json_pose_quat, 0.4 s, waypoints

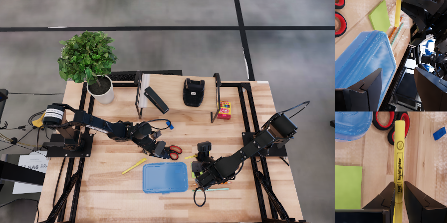R -73 -139 77, 51 37 -77, 82 7 57, 8. L -87 12 126, -44 -77 -46, -23 -40 89, 32. Camera -291 14 1051, 42 -1 -91, -1 -100 1
{"right": {"position": [-0.073, -0.139, 0.077], "rotation": [0.087, 0.600, 0.726, 0.324], "gripper": 0.008}, "left": {"position": [-0.087, 0.012, 0.126], "rotation": [0.501, 0.826, -0.219, -0.136], "gripper": 0.032}}

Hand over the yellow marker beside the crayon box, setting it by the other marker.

{"right": {"position": [-0.069, -0.096, 0.094], "rotation": [0.116, 0.431, 0.791, 0.419], "gripper": 0.000}}
